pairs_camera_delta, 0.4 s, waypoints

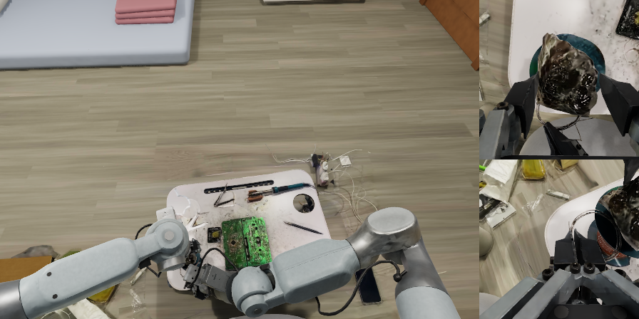R -169 368 824, -67 21 71, 31 -80 52, 2. L -170 300 843, -4 43 90, 95 -26 16, 53. Camera 1219, 0 -55 -84

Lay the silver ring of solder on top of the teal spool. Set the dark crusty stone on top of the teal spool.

R: position x=+0 y=+1 z=+0 rotation rx=+0.0 ry=+0.0 rz=-0.1 grip=-2 | L: position x=+0 y=+8 z=+7 rotation rx=+0.0 ry=+0.1 rz=+0.0 grip=-41
